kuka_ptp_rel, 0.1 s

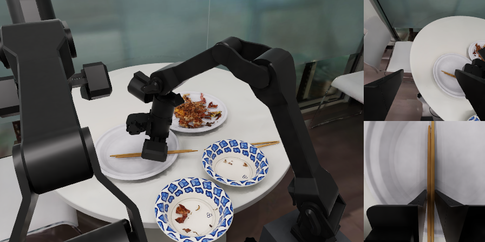R joints 25 122 86 -44 -8 -37, 385 0 22, 10 19 -98, 89 -47 0, 12. L joints -1 72 77 -48 -1 1, 353 198 273, 73 0 -68, -2 -100 -2, 86. Camera -172 189 558, 72 -36 -59, -45 -90 0

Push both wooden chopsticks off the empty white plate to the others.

R: PTP_REL {A1 0.04, A2 -0.09, A3 -0.07, A4 -0.06, A5 0.01, A6 0.03}
R: GRIP(5.3)
